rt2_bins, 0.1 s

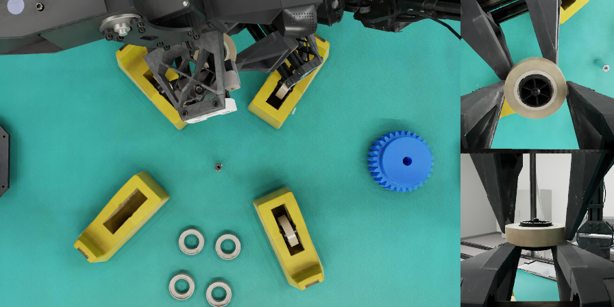R 123 28 232, -54 75 38, 81 59 -1, 23. L 119 35 258, 6 -25 -97, -96 -27 1, 47. Camera -1 13 722, 2 0 -100, 1 -100 0

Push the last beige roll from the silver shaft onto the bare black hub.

0 128 127 128 128 127 129 255 128 128 128 128 128 128 15
